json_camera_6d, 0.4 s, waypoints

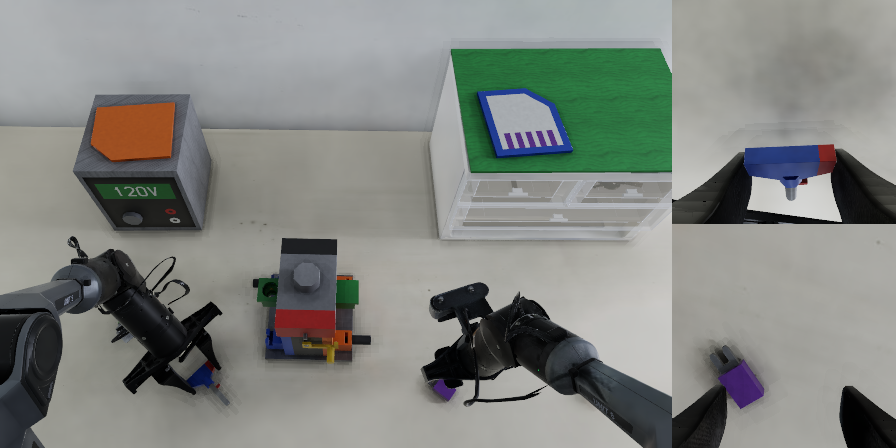R 195 210 804, -3 41 91, 95 -26 15, 60. L -208 230 828, 43 73 53, 70 -64 32, 43. Camera 865, 0 -51 -86
{"right": {"position": [0.195, 0.210, 0.804], "rotation": [-0.300, -0.872, 0.387, 0.954, -0.262, 0.149], "gripper": 0.060}, "left": {"position": [-0.208, 0.230, 0.828], "rotation": [-0.572, -0.232, 0.787, 0.696, -0.644, 0.317], "gripper": 0.043}}

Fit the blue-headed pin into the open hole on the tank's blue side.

{"right": {"position": [0.195, 0.209, 0.804], "rotation": [-0.301, -0.872, 0.387, 0.953, -0.263, 0.147], "gripper": 0.060}, "left": {"position": [-0.212, 0.193, 0.844], "rotation": [-0.789, 0.085, 0.609, 0.270, -0.842, 0.467], "gripper": 0.000}}
